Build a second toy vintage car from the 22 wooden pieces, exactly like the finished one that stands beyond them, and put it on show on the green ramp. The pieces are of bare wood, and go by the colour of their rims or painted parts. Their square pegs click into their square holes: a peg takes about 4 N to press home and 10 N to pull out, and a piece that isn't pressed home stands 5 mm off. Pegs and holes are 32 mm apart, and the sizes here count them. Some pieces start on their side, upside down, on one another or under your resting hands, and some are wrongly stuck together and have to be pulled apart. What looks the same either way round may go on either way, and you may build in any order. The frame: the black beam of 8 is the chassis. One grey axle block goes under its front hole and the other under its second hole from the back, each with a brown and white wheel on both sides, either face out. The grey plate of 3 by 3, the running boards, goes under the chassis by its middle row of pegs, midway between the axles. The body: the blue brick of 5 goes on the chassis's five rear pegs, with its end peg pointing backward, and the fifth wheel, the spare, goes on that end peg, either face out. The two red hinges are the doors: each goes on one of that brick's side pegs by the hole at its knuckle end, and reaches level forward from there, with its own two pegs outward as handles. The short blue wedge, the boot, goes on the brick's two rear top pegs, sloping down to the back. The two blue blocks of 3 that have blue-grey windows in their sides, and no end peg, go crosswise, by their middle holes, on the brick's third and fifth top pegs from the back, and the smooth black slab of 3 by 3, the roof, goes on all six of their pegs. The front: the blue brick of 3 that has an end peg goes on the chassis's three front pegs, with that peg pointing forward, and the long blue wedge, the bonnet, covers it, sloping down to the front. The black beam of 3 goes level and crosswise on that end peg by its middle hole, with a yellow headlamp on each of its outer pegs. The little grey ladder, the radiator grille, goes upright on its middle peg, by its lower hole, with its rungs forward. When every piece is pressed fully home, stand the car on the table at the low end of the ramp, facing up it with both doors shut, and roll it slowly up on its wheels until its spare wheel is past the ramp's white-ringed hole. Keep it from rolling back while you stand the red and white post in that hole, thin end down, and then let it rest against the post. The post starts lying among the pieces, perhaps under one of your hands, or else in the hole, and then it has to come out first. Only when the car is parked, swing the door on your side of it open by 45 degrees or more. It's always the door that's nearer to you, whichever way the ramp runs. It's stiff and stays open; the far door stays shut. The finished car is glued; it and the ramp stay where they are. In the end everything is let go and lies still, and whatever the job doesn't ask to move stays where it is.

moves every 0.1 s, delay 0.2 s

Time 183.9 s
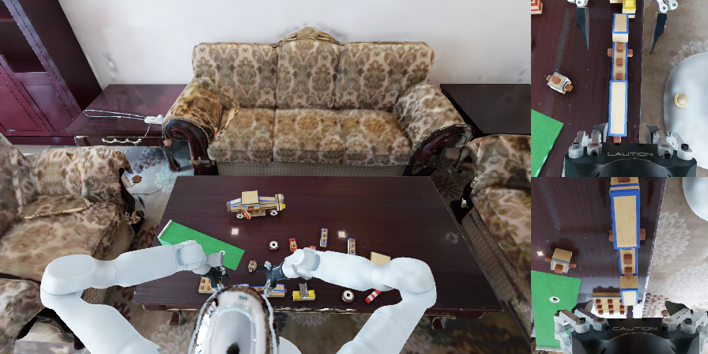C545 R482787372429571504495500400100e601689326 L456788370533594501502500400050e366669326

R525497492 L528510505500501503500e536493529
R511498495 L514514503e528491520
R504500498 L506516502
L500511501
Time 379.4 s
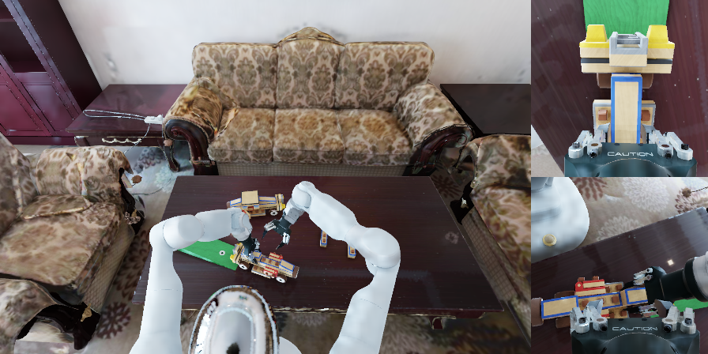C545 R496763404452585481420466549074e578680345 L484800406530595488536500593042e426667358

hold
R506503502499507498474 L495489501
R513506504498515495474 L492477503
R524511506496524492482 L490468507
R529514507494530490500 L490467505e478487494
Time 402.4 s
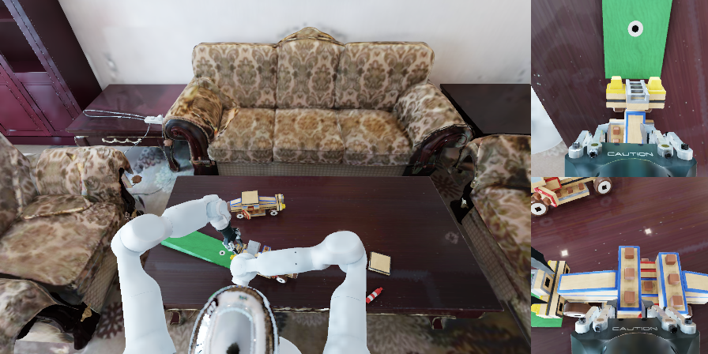C545 R488788396518586547594500465031e558689352 L464783409530595488536500593042e403662352

hold
hold
hold
hold
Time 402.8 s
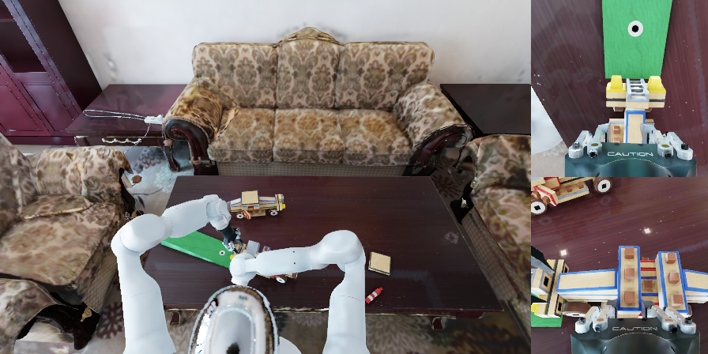C545 R488788396518586547594500465031e557689353 L464783409530595488536500593042e403662352

R500501501500499501490
R500502500
R501503499
R500503499
R500504499
R500504499
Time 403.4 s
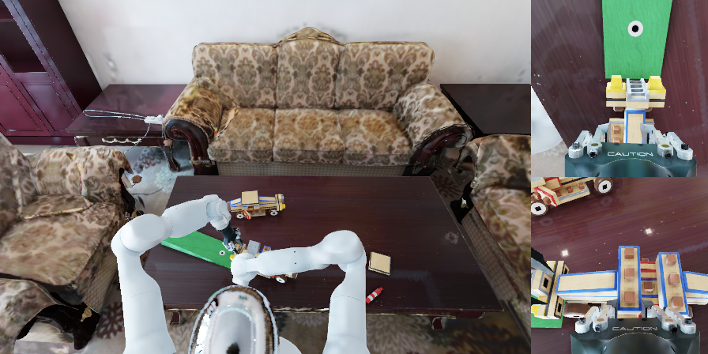C545 R488789396517586547594500465031e558689353 L464783409530595488536500593042e403662352

R500504499
R499503500
R500502500
R500502500
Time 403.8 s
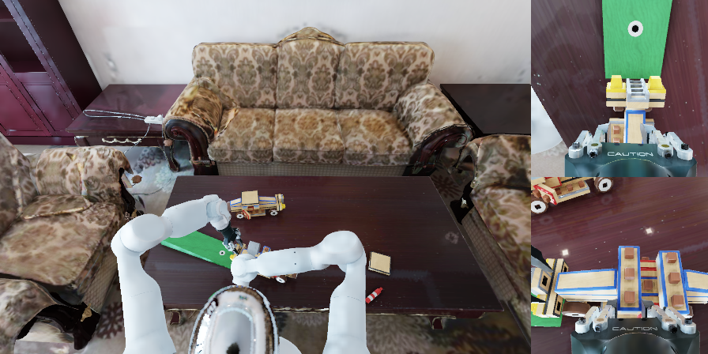C545 R488790396517586547594500466031e558689353 L464783409530595488536500593042e403662352

hold
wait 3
R501503499
R501505498
R501505498
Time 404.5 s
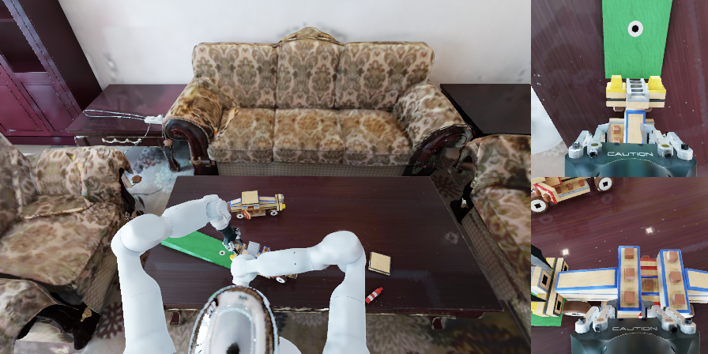C545 R488790396517586547594501466031e558690353 L464783409530595488536500593042e403662352

R501505498
R501506497499500500490
R501507497
R501505497
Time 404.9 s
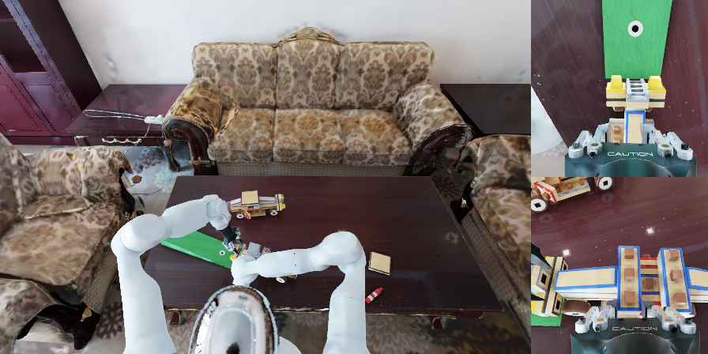C545 R488791396517586548594501466031e558690352 L464783409530595488536500593042e403662352

R501504497
R501503497
R501503497
R501503497
R501503497
R501503497
R501503497
R501502499
R500501500
R500502500500500500514
R501502500500500500513
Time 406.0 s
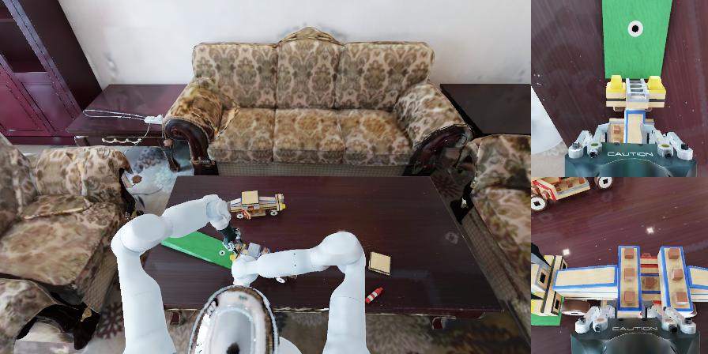C545 R487792396516586548594501466031e558691352 L464783409530595488536500593042e403662352

R501502499500500500510
hold
hold
hold
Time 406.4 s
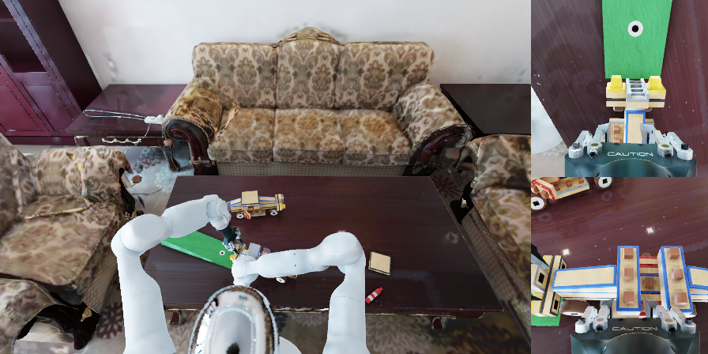C545 R488793396517586548594501466042e558691352 L464783409530595488536500593042e403662352

hold
R498490494
R496479488
R503471488499495498540
R512469490498490496540
R536471498495480490540
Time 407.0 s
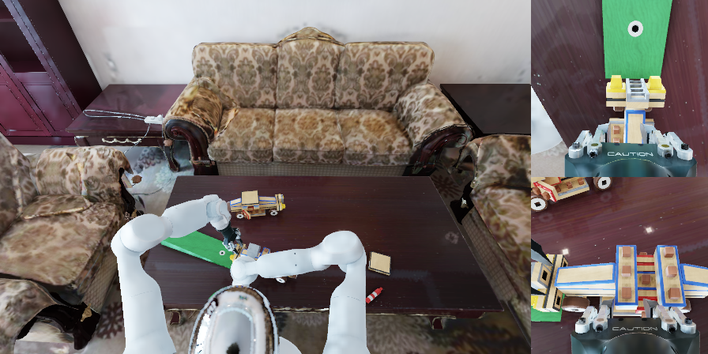C545 R488788393517587547594500467048e560687352 L464783409530595488536500593042e403662352

R552474503493471486528
R563476507493469485516
R562477505492468485507
R558481505493472487500
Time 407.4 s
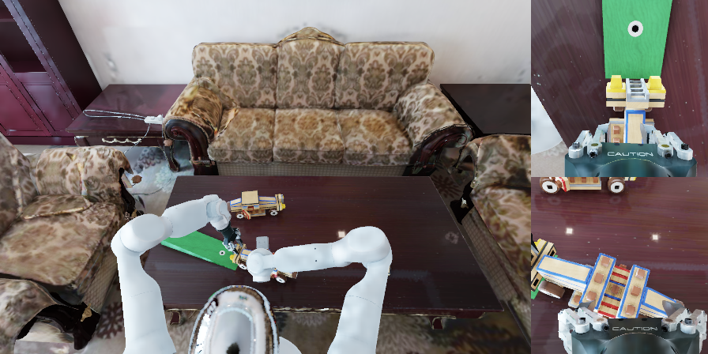C545 R504777393515588545599483501096e574675346 L464783409530595488536500593042e403662352

R552486505494476489500
R541492503495481491500
R532494503497486493500
R531496503497485493500e497459486
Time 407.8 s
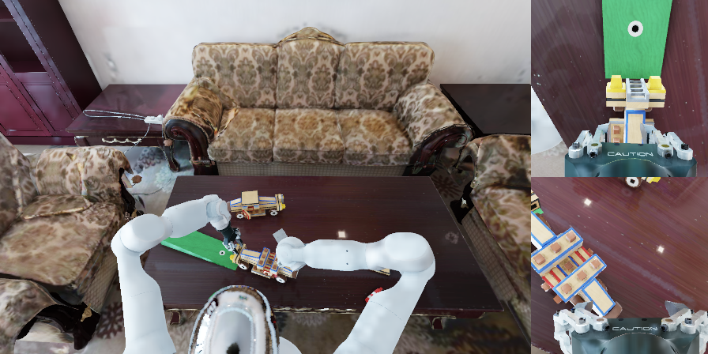C545 R526771395513590541585468542100e591662333 L464783409530595488536500593042e403662352

R534497503496484493500e484440488
R551494508496478489500
R563496509495473487500
R569498506494472486500e497468479
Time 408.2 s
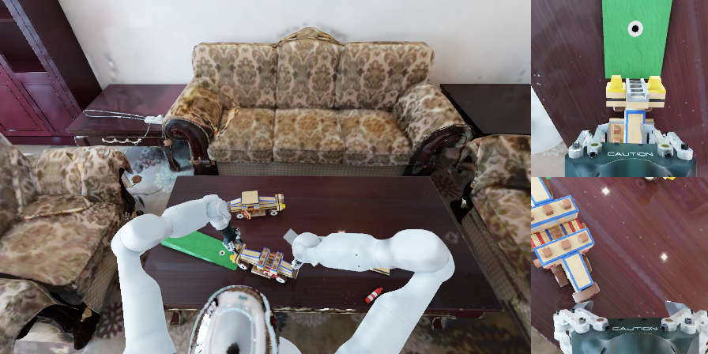C545 R539771395511591539567464565100e591648327 L464783409530595488536500593042e403662352

R567498506494472487500e490469484
R569496507494470487500
R571497508493469487500
R572500509493469487500
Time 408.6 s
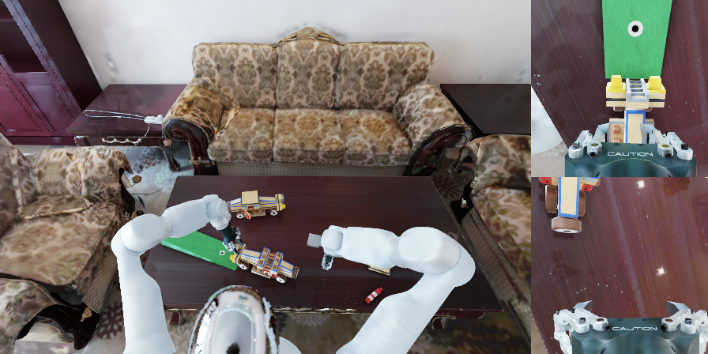C545 R564771397510593536524463590100e589635320 L464783409530595488536500593042e403662352

R571501510494468488500
R563509508495471489500e510512501
R555518506495474490500e514521505
R540523503495478494500
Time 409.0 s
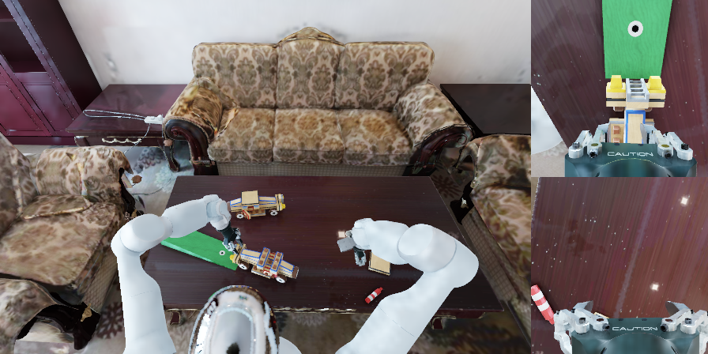C545 R591772400510594532471472592100e588632319 L464783409530595488536500593042e403662352

R533520505497482495500
R538527506497477493500
R546536506495471491500e512538514
R551540504494470491500e514545513
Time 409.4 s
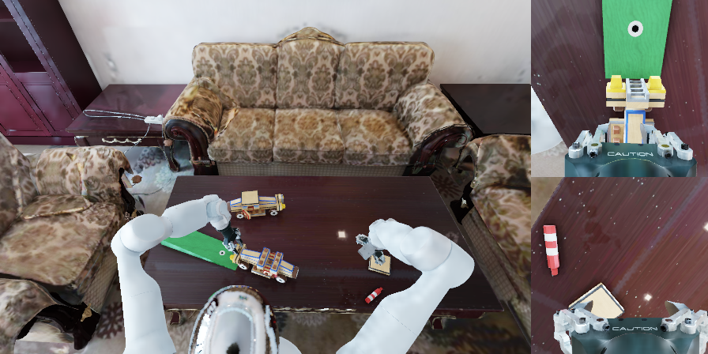C545 R607781402509595529439482577100e592641322 L464783409530595488536500593042e403662352

R548538507495471493500
R538531508497478494500
R528525507498485496500
R514520507499492498500
